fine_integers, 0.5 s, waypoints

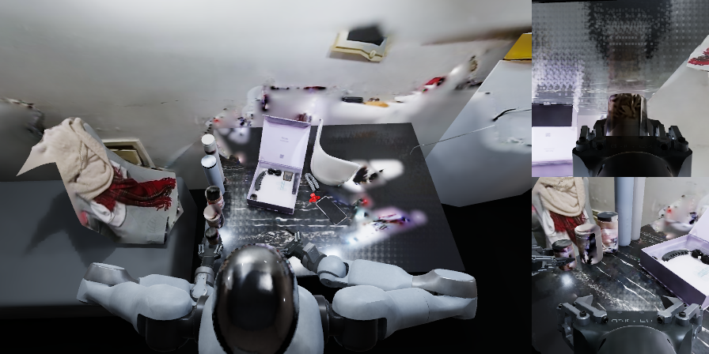R 349 -48 121, 61 61 -51, 71 -71 0, 100. L 386 230 48, 94 -1 -34, 1 100 0, 57. Camera -84 -23 1309, 52 1 -85, 0 -100 -2
34881,-4841,12067,-22532,-9329,-12886,10049,38560,23013,4802,127,19150,-54,5713

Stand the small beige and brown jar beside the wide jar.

34906,-4838,12099,-22502,-9206,-12931,10086,38802,22929,4881,72,19155,-72,1587
